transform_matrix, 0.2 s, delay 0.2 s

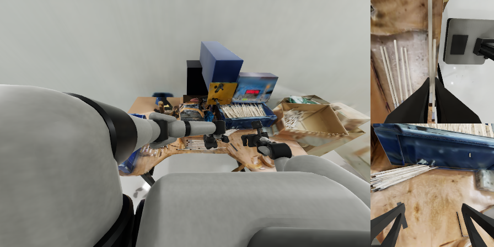R 455 -351 115, 76 -10 -64, 3 -98 19, 90. L 419 -94 45, -3 -1 -100, -100 -3 3, 8. Base. Camera 62 60 643, 70 -1 -72, 0 -100 0
right matrix: 0.648 0.025 0.761 0.455 0.159 -0.982 -0.103 -0.351 0.745 0.188 -0.641 0.115; gripper: 0.090
left matrix: 0.031 -0.999 -0.030 0.419 -0.999 -0.030 -0.012 -0.094 0.011 0.030 -0.999 0.045; gripper: 0.008
base: 0.000 0.000 0.000

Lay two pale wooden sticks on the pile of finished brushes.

right matrix: 0.648 0.025 0.762 0.455 0.159 -0.982 -0.103 -0.351 0.745 0.188 -0.640 0.115; gripper: 0.089
left matrix: 0.035 -0.999 -0.029 0.423 -0.999 -0.035 0.001 -0.090 -0.002 0.029 -1.000 0.057; gripper: 0.000
